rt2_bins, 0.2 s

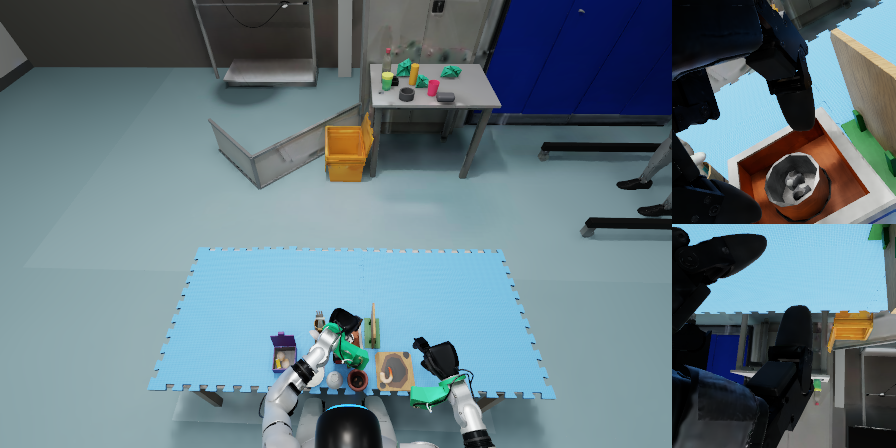R 276 -216 188, 46 25 -85, 74 42 52, 39, tips -3 58 135, -5 106 133, -43 38 56. L 357 -4 127, 7 7 -99, -67 74 0, 52, tips 8 -56 135, 5 -115 137, -38 -38 67. Camera -45 6 1182, 64 2 -77, -1 -100 -3

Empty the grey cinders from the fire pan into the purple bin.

0 128 128 128 128 128 128 146 128 128 128 128 128 128 128 128 128 128 128 124 128 128 128 137 128 128 128 128 128 128 128 128 128
